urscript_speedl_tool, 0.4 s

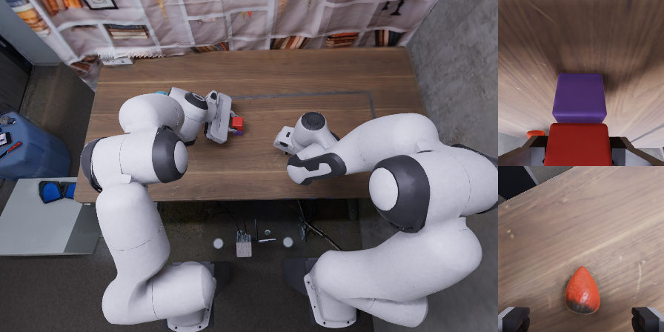R 178 971 380, 0 100 0, -90 0 44, 78. L -68 976 527, 80 59 -7, 9 0 100, 41. Camera 1041, -1 94 33, 100 1 0

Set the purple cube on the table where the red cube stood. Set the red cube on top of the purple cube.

speedl(in_tool([0.000, 0.000, 0.000, 0.00, 0.00, 0.00]), a=5) # right
rq_move(0) # right
speedl(in_tool([0.001, 0.000, 0.002, 0.00, 0.00, 0.00]), a=5) # left
rq_move(255) # left
